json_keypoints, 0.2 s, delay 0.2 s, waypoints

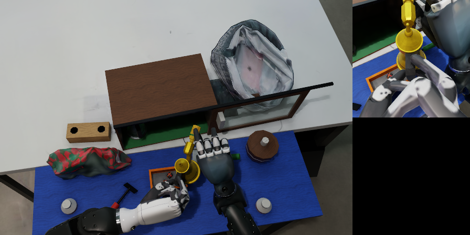R 479 -50 223, 75 67 1, -21 22 95, 17, tips -74 91 151, -80 132 160, -83 101 130, -110 121 131, -97 103 84. L 371 5 172, 67 -47 -58, -51 -85 9, 12, tips 65 102 153, 68 139 158, 74 111 130, 101 133 132, 88 112 84. Camera 140 38 957, 46 -5 -89, -11 -99 0
{"right": {"points": [389.7, -129.8, 221.7, 483.1, -54.0, 205.2, 475.3, -45.8, 240.6], "thumb": [-74.1, 90.6, 150.7], "index": [-80.0, 132.1, 159.8], "middle": [-82.8, 101.3, 129.7], "ring": [-110.3, 120.9, 130.8], "little": [-96.5, 103.3, 84.4]}, "left": {"points": [290.3, 60.8, 241.6, 362.6, -8.8, 174.0, 378.9, 18.1, 171.0], "thumb": [64.7, 102.2, 152.9], "index": [68.2, 138.7, 157.6], "middle": [73.8, 110.8, 130.0], "ring": [101.3, 133.0, 132.4], "little": [88.5, 111.9, 83.8]}}

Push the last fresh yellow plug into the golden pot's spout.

{"right": {"points": [383.2, -124.5, 219.6, 473.1, -45.0, 210.1, 469.1, -40.8, 229.2], "thumb": [-74.1, 90.3, 150.8], "index": [-80.0, 132.3, 159.9]}, "left": {"points": [291.9, 61.4, 241.1, 367.6, -2.8, 172.9, 377.8, 14.3, 171.0], "thumb": [64.8, 102.1, 152.9], "index": [68.1, 138.2, 157.4], "middle": [73.7, 110.7, 129.9]}}
